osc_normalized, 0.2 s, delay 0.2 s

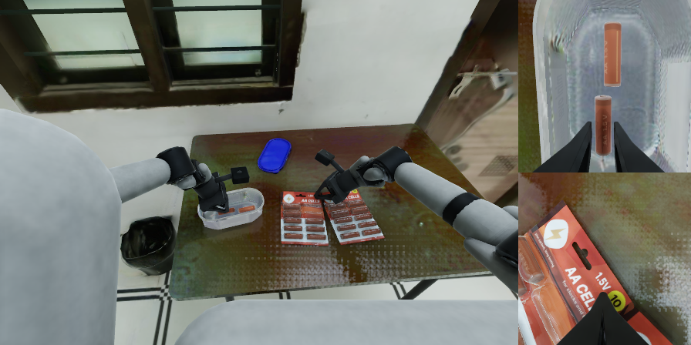R 549 -111 15, 15 61 -78, 77 -56 -30, 0. L 495 161 29, 7 -34 -94, -96 -26 2, 18. Base. Camera 64 61 613, 70 0 -72, 0 -100 0

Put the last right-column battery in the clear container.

[0.012, 0.000, 0.007, 0.007, -0.019, 0.005, 1.00, 0.003, -0.013, 0.051, -0.003, -0.010, -0.008, 0.61, 0.000, 0.000, 0.000]
